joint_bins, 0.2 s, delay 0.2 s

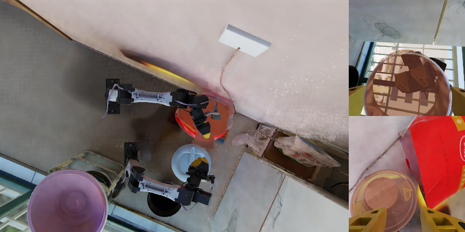R joints -16 103 108 -76 -68 40, 392 -250 631, 58 74 -35, -47 -5 -88, 34. L joints -6 116 108 -14 62 -71, 439 -127 653, 10 -98 -18, 1 -18 98, 87. Camera 313 13 1997, 0 -2 -100, 96 -27 1

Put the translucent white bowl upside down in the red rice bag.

129 125 116 137 134 121 92 130 126 136 104 112 160 225
